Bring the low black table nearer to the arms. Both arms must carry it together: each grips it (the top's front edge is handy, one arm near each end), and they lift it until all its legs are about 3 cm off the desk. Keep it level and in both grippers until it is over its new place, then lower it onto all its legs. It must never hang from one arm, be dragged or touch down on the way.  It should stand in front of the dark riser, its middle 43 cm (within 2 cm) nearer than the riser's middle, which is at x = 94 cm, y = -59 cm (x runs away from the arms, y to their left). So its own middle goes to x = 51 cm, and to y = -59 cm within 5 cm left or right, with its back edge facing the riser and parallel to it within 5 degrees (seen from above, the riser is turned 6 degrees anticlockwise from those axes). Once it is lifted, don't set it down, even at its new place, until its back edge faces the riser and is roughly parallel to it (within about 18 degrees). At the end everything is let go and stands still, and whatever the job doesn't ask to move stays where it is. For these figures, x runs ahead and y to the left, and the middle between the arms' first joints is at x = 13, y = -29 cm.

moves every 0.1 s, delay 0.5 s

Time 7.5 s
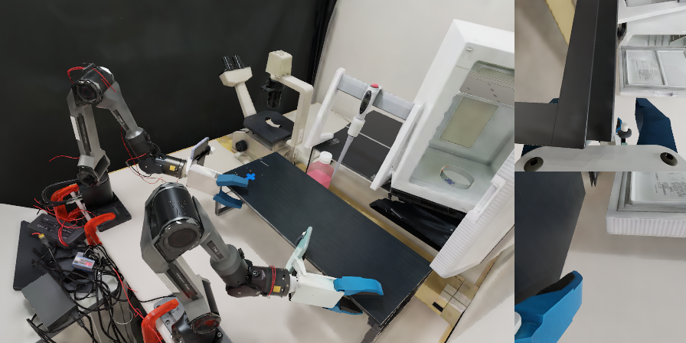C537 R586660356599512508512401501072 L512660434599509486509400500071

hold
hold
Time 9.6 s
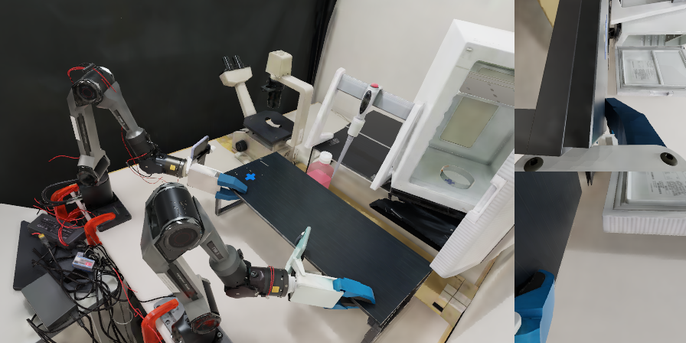C537 R586659356599510508510400501008 L513658434599507486507400499008

R501476501504500494493 L499481500503500496492
R502471500505500492493 L500475500504500494492
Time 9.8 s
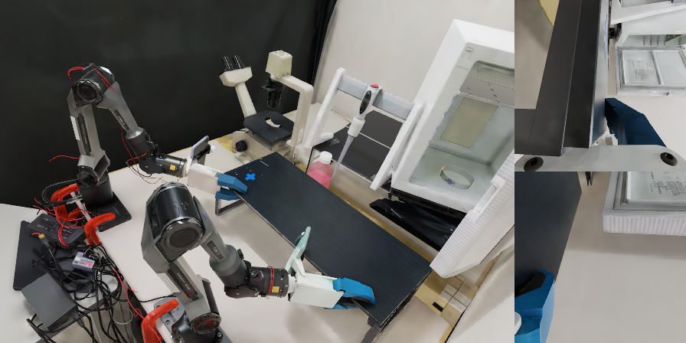C537 R586659356599510508509400501008 L513658434599507486507400499008

R503467500506500491493 L501471500504500492492
R504463501507500489493 L502467500504500491492
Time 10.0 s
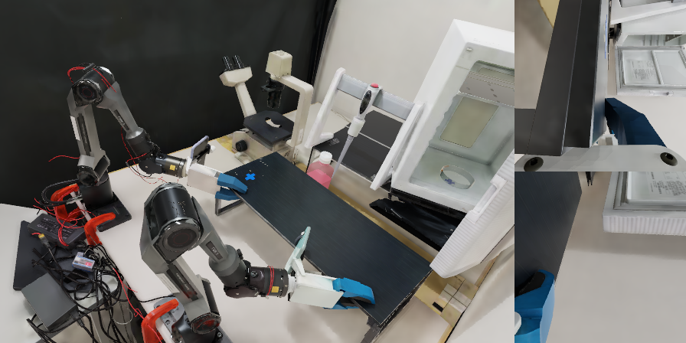C537 R585659355599510508510400501008 L513658434599507486507400499008

R504460501507500488493 L503464501504500490492
R505458501508500487493 L503462500504500489492
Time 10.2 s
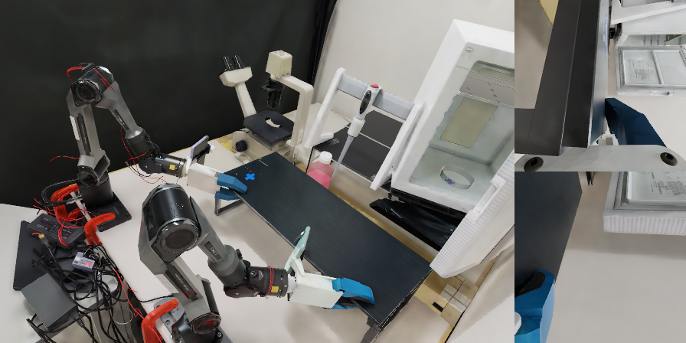C537 R585659355599510508510401501008 L512658434599508486508400499008

R505456501508501487493 L504460501504500488492
R505454501508501486493 L504459501504500488492
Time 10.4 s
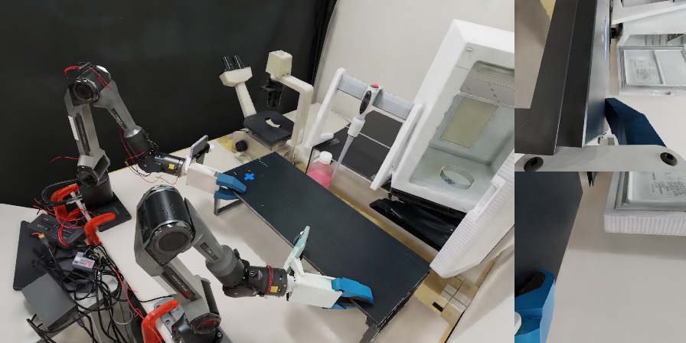C537 R585659355599511508511401500008 L512658434599509486509400498008

R506455500508501486493 L504459501504500488492
R506455500508501486493 L505459500504500487492
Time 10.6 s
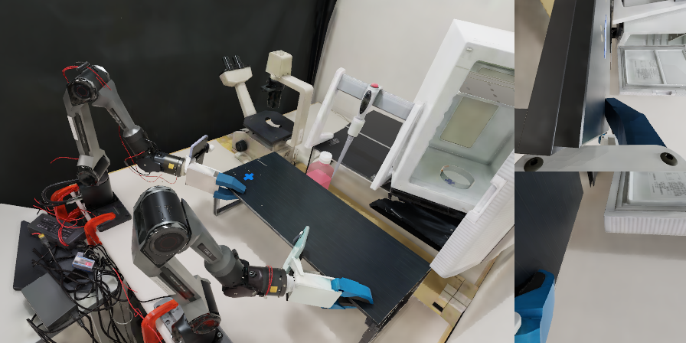C537 R584659355599511509511401500008 L511659434599510486509400498008

R506455500508501486493 L505460501504500487492
R506455501508501486493 L505459501504500487492
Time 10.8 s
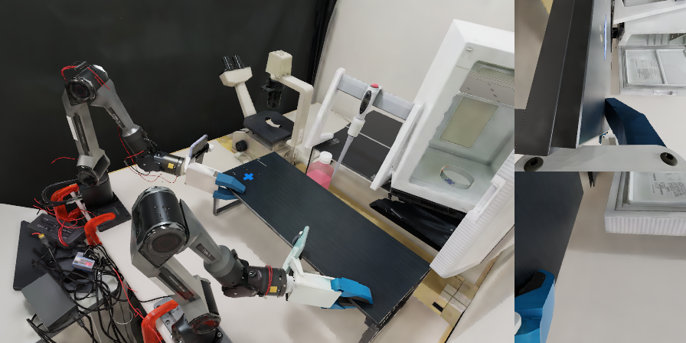C537 R584659355599512509512401500008 L511659434599510486510401498008

R506455501508501486493 L506459501504500487492
R506456500508501486493 L506459501504500487492
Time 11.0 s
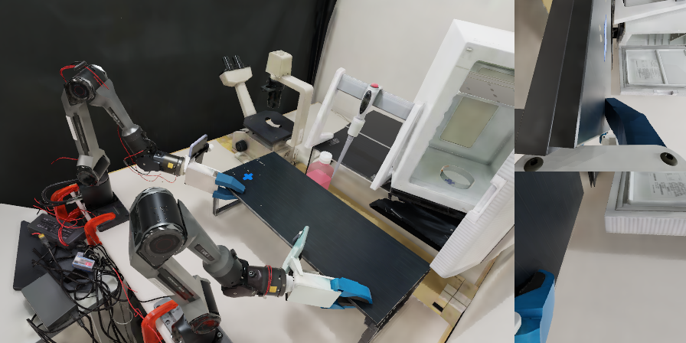C537 R584659356599512509512401500008 L511659434598510486510401498008

R506458499508501487493 L506461501504500487492
R506460499507501487493 L505463500504501488492
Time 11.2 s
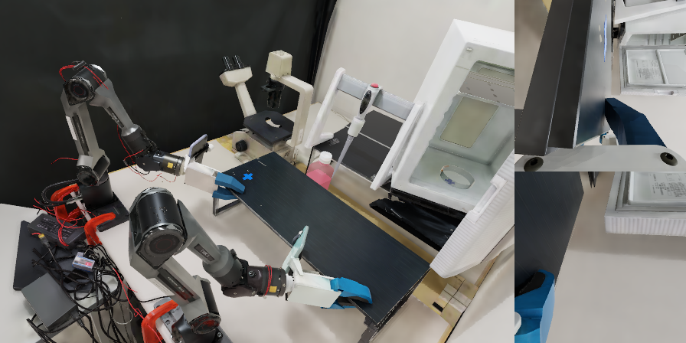C537 R584659356599512509512401500008 L511659434598511486510401498008

R506463500506501488493 L505466499504501489492
R505470498504501490492 L504471498503501490492
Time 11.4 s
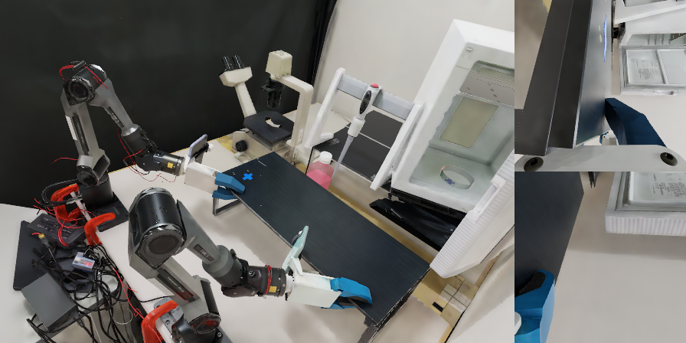C537 R584659356599512509512401500008 L511658434598511486510401498008

R503476496502502492492 L502477496502502492491
R501483495501502494492 L501483496501501494491
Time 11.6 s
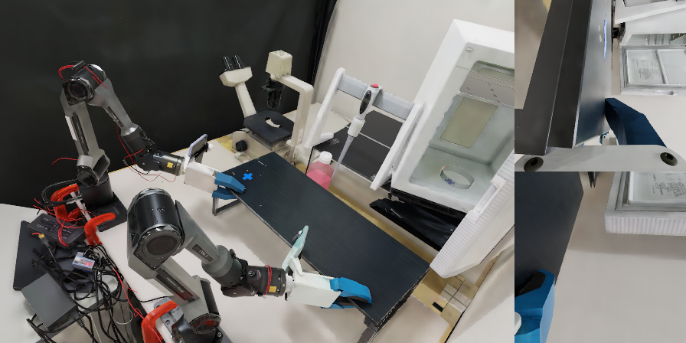C537 R584658356599511509511401499009 L511658435599510487510401498009

R501491495499502497492 L500489496500501496491
R500499496 L499494496
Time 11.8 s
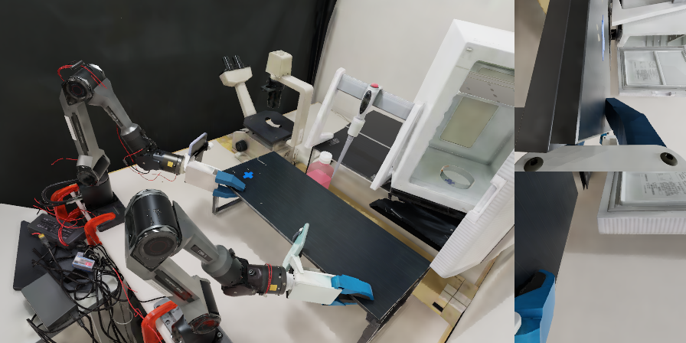C537 R585655357599508510508400496010 L512656436599508488508400497009

R500503497 L499497497
R500504497 L499498497
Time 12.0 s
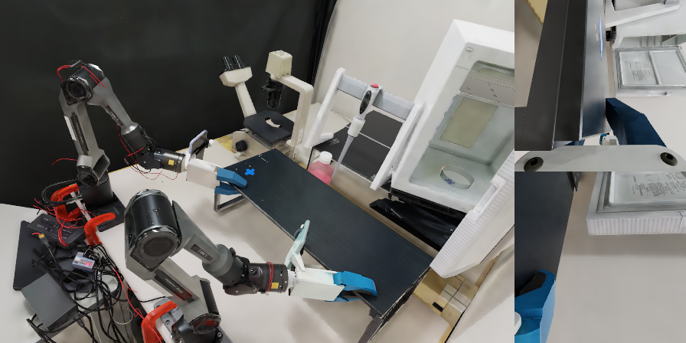C537 R585651357599503510504400493010 L512653436599505488504400494009

R500504497 L499498497
R500504498 L499499498
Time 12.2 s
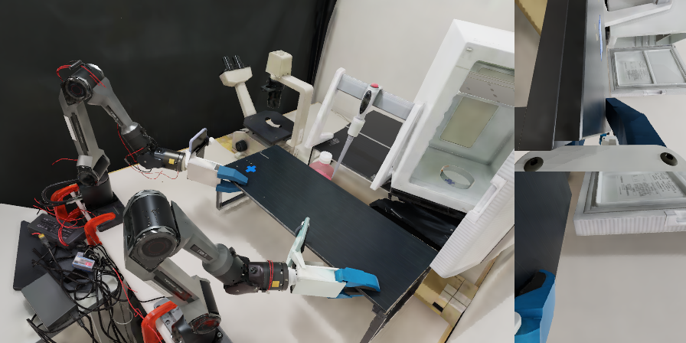C537 R586648357599500510501400492010 L513651436599503488502400494009

R506503495500499501492 L501497491499499500491
R513503493500497501492 L502496484500497499491
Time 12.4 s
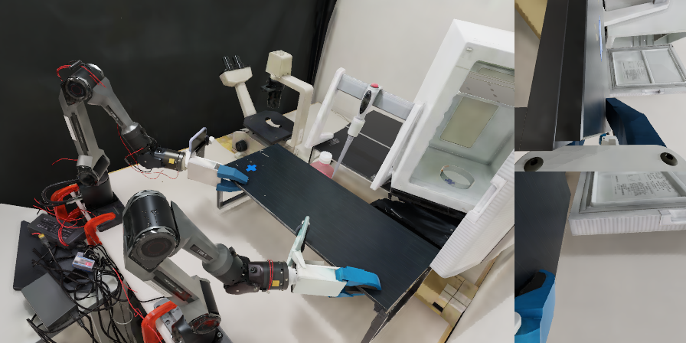C537 R586648357600499510500400492010 L513651436599502488502400494009

R523502489501494502492 L505496473500494500491
R531500490502490503492 L508496468501491501491
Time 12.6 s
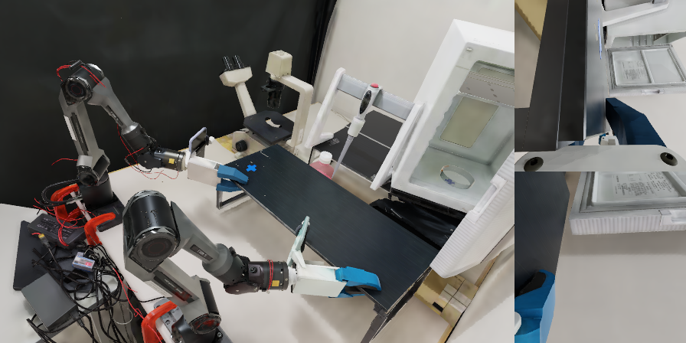C537 R586648357600500510500400493010 L513651436599502488501400494010

R523500494502492503492 L507499477501493501491
R517502495502494503492 L506502483501494502491
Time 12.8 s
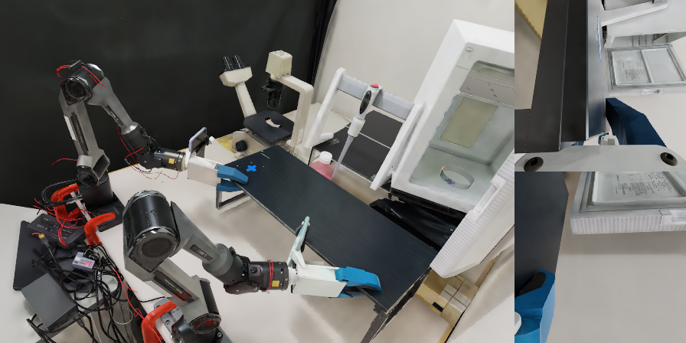C537 R586648356600499509500400494010 L513650435599502487501400494010

R514504495502496504492 L506506486501495503490
R510512496503497505492 L505512491502496504490
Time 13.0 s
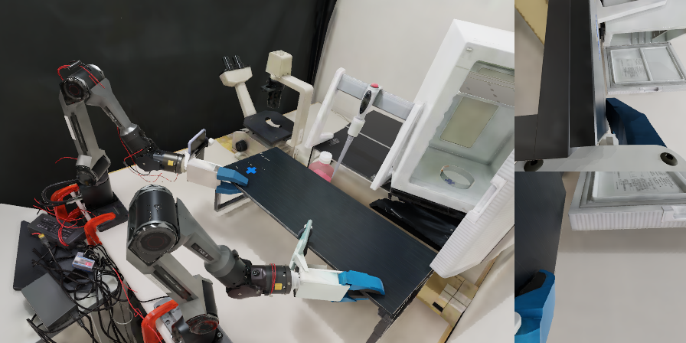C537 R588648354599500510500400494010 L513650431599501488500400494010

R505517497504499506492 L504517497502498505490
R500526498504500507492 L503526501503499507490
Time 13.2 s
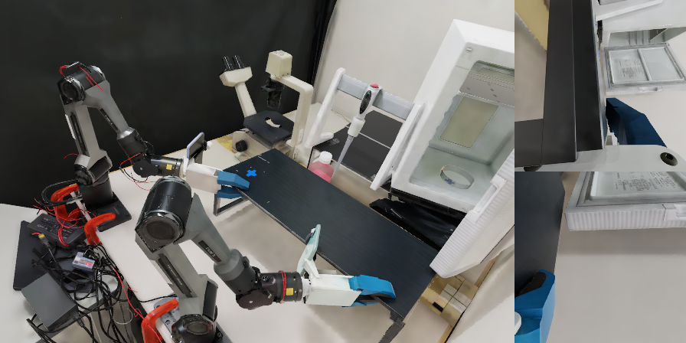C537 R594646352599500516501400494010 L515647424600500493500400493010

R499532498504501509492 L502533501504500507490
R498535497504501509492 L502538500504500508490
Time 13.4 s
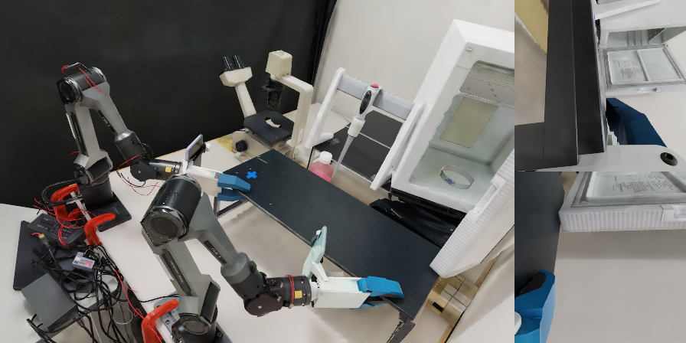C537 R597645352598500519501400495010 L515646422600500496500400494010

R497537496503502510492 L501541501503500508490
R495530497503502508491 L500536501504500507490
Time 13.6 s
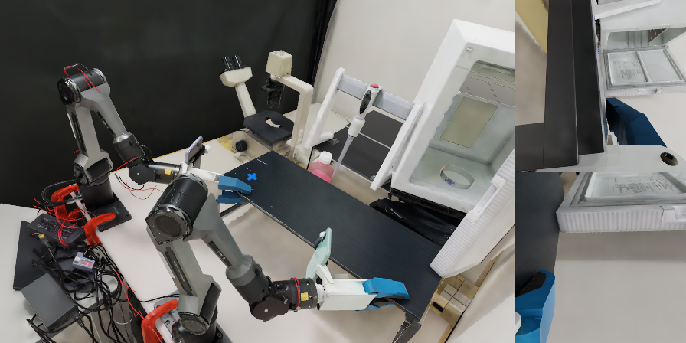C537 R598646352598501521502400495010 L515646420600501497501400494010

R494528497502502507491 L499535502502500507490
R494528497502502506491 L498535501502500506490
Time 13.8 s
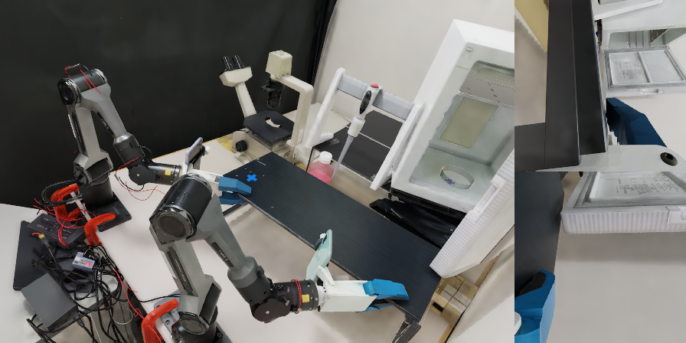C537 R598647352598502521503400496010 L516647420600502497501400494010

R494529497501502506491 L498535501501500507490
R493530497500502507491 L498535502500500507490
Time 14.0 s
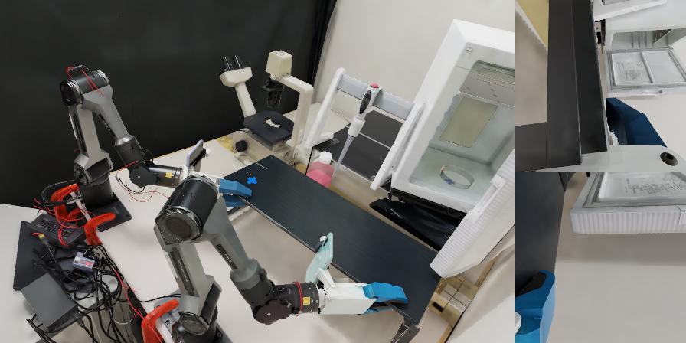C537 R599651352598505522506400496010 L516650420600503498503400495010

R492531497499502507491 L497537502498500508490
R491533497497502508491 L497538503497500508490
